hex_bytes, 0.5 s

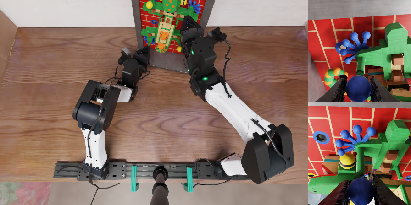R 109 522 480, -10 1 99, 8 100 0, 24. L -38 744 523, 36 13 92, 12 -99 9, 23. Camera 873, -1 94 34, 100 1 0

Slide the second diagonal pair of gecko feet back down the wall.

7CF8EF83280281B7F7DEA7B875E81F808802809DE1
